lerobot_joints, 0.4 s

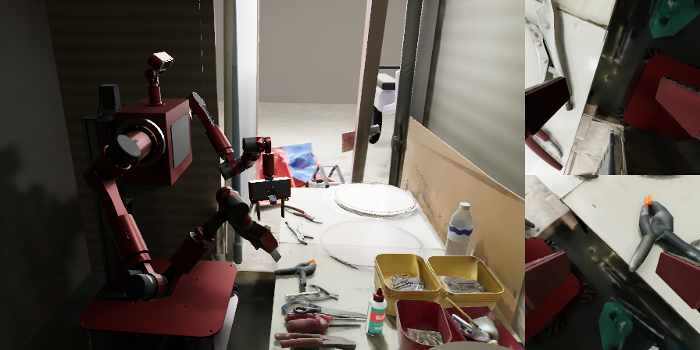R joints 133 -55 -100 -106 63 106 -14, 492 -335 80, 38 39 -84, 71 -70 0, 92. L joints -129 -119 148 -78 -22 110 -3, 484 -57 75, 6 -16 -98, -94 -35 0, 92. Torso joints 425. Base. Camera 585 -1492 773, -9 94 -34, 100 9 0
{"right_j1.pos": 132.9, "right_j2.pos": -54.9, "right_j3.pos": -99.8, "right_j4.pos": -105.6, "right_j5.pos": 63.1, "right_j6.pos": 105.9, "right_j7.pos": -14.1, "right_grip.pos": 100, "left_j1.pos": -129.4, "left_j2.pos": -119.0, "left_j3.pos": 147.9, "left_j4.pos": -78.1, "left_j5.pos": -22.3, "left_j6.pos": 109.9, "left_j7.pos": -2.7, "left_grip.pos": 100, "t1.pos": 425.0, "forward.pos": 0.0, "left.pos": 0.0, "turn_left.pos": 0.0}

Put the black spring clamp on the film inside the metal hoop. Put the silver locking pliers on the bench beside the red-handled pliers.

{"right_j1.pos": 132.9, "right_j2.pos": -54.9, "right_j3.pos": -99.8, "right_j4.pos": -105.6, "right_j5.pos": 63.1, "right_j6.pos": 105.9, "right_j7.pos": -14.1, "right_grip.pos": 100, "left_j1.pos": -129.4, "left_j2.pos": -119.0, "left_j3.pos": 147.9, "left_j4.pos": -78.1, "left_j5.pos": -22.3, "left_j6.pos": 109.9, "left_j7.pos": -2.7, "left_grip.pos": 100, "t1.pos": 425.0, "forward.pos": 19.1, "left.pos": -2.5, "turn_left.pos": 0.2}
